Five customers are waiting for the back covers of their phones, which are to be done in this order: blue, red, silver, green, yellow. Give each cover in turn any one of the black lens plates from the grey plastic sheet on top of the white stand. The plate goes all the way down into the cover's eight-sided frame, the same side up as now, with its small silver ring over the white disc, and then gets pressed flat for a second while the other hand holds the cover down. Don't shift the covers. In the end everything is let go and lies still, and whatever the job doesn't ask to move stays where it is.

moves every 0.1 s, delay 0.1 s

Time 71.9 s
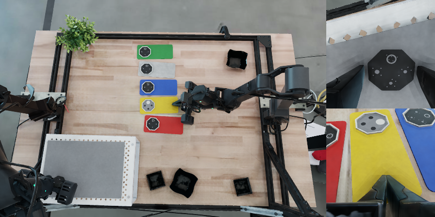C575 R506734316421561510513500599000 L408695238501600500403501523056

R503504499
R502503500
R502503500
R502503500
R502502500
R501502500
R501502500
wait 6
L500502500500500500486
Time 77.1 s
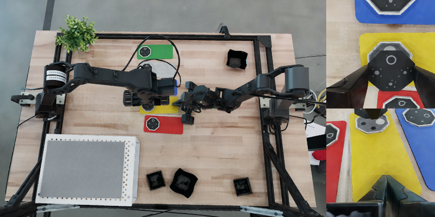C575 R507734316421560510513500599000 L479728315498600499600502505046

hold
L500498501
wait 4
L500504500
L500508499
L500510500500501500500
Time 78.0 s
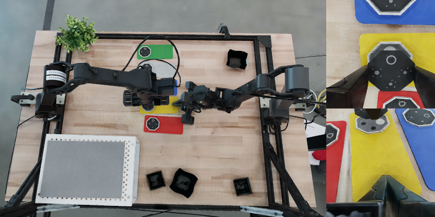C575 R507734316421560510513500599000 L479729315498600499600502505046

L500512501
L500509500
L500505500
L500502500
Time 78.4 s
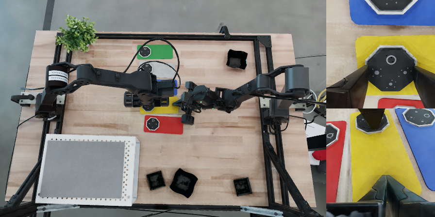C575 R507734316421560510513500599000 L479733315498600499600502504046

hold
hold
hold
L501500500500500500514
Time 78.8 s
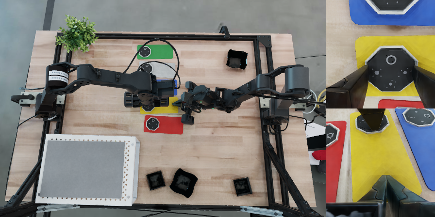C575 R507734316421560510513500599000 L479733315498600499600502504046

L500500500500500500508
hold
hold
hold
